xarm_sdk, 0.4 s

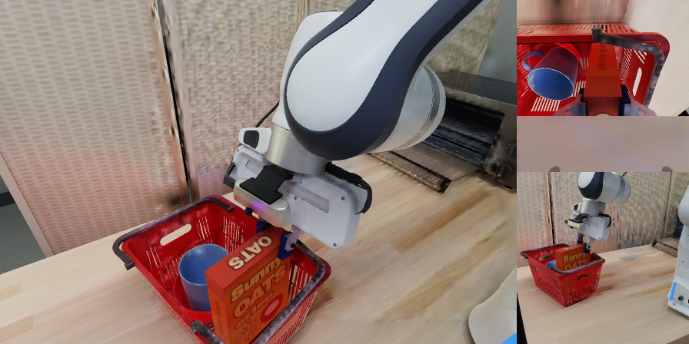R 263 295 187, -5 31 -95, -98 -21 -1, 30. Camera 8 477 502, 72 -45 -53, -54 -84 -2
arm.set_servo_cartesian([262.7, 295.3, 187.2, -179.1, 18.1, -77.7])
arm.set_gripper_position(315)

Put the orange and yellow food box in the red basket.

arm.set_servo_cartesian([262.5, 297.2, 156.3, -179.0, 17.9, -76.7])
arm.set_gripper_position(0)
